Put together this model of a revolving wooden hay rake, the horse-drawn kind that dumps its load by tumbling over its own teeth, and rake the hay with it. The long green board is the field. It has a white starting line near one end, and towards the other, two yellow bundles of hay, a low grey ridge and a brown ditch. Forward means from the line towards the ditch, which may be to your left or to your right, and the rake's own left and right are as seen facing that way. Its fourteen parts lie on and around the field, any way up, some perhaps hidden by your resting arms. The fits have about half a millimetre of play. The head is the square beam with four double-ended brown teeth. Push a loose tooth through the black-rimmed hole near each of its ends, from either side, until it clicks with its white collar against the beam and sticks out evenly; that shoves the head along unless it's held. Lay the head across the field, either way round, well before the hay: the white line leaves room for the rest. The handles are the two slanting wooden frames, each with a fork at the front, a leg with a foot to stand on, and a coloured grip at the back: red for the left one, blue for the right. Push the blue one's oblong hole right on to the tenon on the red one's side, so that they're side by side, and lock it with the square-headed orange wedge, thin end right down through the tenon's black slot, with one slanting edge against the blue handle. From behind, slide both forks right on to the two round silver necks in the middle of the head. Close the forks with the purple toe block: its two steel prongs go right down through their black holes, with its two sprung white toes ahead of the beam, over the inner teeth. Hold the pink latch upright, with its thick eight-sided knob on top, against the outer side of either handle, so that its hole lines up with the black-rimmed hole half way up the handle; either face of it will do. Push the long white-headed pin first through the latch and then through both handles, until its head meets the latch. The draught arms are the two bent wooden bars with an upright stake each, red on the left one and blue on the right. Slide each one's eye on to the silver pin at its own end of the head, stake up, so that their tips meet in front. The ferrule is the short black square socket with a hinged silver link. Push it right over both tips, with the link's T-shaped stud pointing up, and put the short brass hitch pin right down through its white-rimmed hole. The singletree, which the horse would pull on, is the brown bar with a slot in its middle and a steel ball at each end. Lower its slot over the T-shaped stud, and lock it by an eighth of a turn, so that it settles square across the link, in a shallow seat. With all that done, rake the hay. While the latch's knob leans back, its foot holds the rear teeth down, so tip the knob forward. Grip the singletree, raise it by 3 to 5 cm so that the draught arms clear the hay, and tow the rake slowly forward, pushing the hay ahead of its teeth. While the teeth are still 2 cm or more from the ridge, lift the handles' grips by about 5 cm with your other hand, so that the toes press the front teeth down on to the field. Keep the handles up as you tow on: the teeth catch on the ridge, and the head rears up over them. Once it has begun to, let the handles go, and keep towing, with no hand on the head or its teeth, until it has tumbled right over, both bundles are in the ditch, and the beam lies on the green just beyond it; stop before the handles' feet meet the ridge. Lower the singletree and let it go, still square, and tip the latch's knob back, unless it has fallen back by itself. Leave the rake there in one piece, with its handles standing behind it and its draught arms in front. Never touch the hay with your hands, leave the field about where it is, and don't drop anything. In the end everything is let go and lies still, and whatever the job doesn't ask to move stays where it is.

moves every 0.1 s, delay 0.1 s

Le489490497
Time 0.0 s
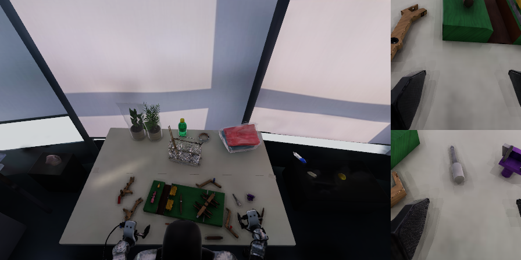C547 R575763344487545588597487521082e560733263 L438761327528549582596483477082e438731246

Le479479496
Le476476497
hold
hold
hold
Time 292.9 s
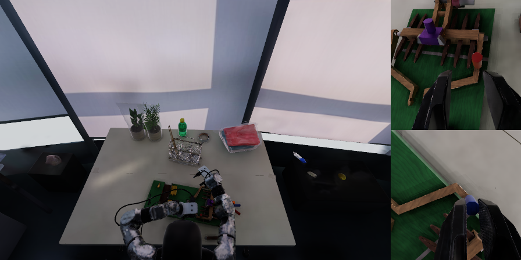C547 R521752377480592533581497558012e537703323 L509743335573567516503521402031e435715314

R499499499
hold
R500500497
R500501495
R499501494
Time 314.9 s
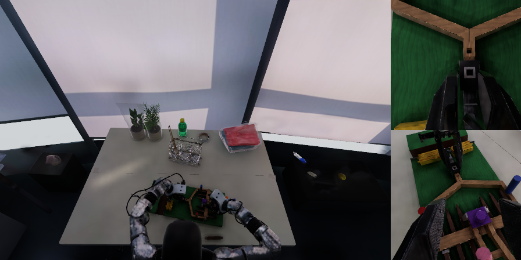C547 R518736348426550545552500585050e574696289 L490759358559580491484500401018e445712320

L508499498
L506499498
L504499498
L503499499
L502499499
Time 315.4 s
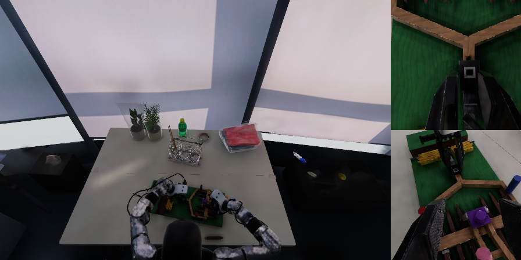C547 R518736348426550545552500585050e574696289 L491759357559580491484500401018e446712320

hold
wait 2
L503500499
L505500499
L506500498
L507500498
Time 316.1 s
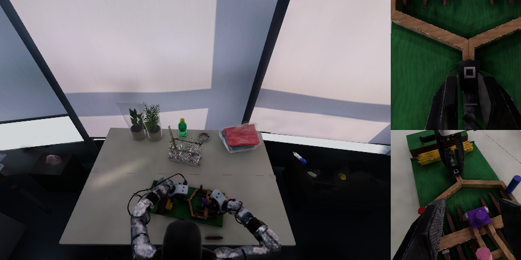C547 R518736348426550545552500585050e574696289 L492759357559580490483500401018e446712320

L505500499
L503500499
L501500500
hold
hold
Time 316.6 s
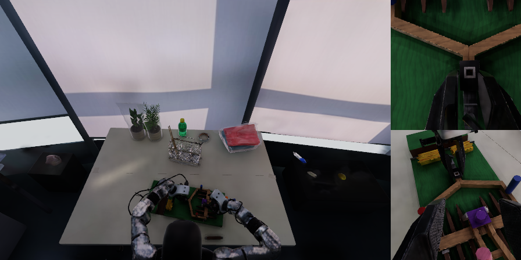C547 R518736348426550545552500585050e574696289 L494759357559580490483500401018e447712320

hold
L502501500
L505501499
L504501500
L503501499
L501501499
hold
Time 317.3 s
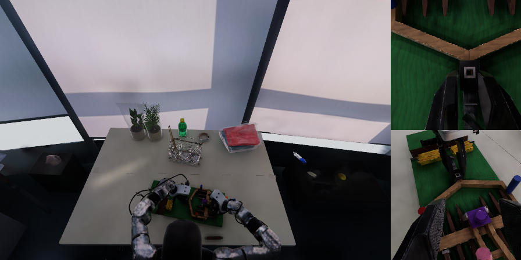C547 R518736348426550545552500585050e574696289 L495759357559580490483501401018e447713321

hold
L500501499500500500514
L500500499500500500514
L500500499500500500512
hold
hold
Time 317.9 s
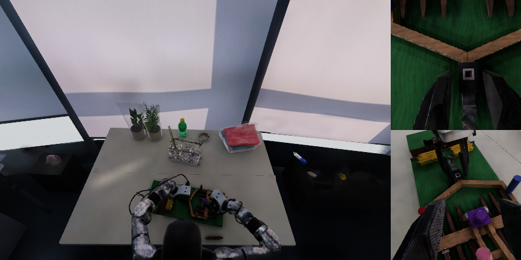C547 R518736348426550545552500585050e574696289 L495759356559580490483501401030e447712321

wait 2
L498493501
L496486502
L493474502500500499506
L492465503501500499506
L489471503505506502500
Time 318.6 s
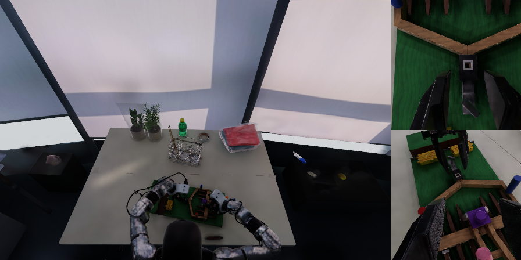C547 R518736348426550545552500585050e574696289 L492755357559581491484501401034e445710320

L488482502510511505500
L486490502514516508500
L482493503515517510500
L483495504515517511500
L483497505515516511500
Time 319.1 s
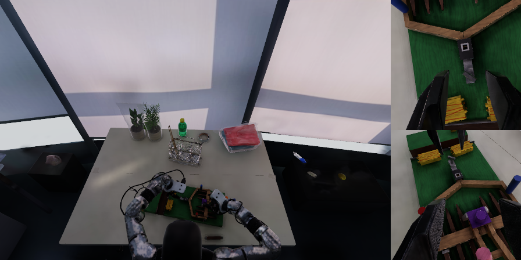C547 R518736348426550545552500585050e574696289 L486748358551586494467513406036e441705320

L483499506516516511500
L484500506516516510500
L484501507516516510500
L484501508516516511500
L484502508516516511500
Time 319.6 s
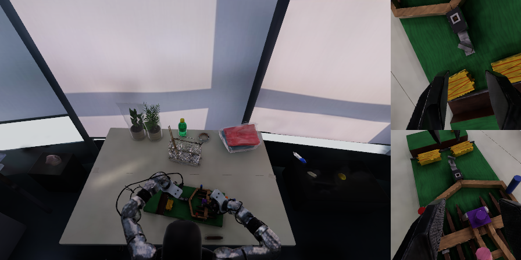C547 R518736348426550545552500585050e574696289 L479749360538593503445525421036e438703319

L483502508516516511500
L483502508516516511500
L484502508516516511500
L484502508516516511500
L483502508515516511500
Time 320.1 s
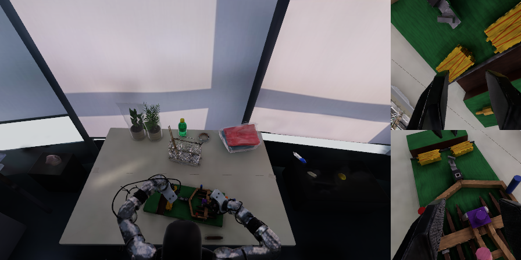C547 R518736348426550545552500585050e574696289 L472750363526595517424531442036e435701317

L483501508515516511500
L483501508515516511500
L483501508515517511500
L483501508515517512500
L482501508514516512500
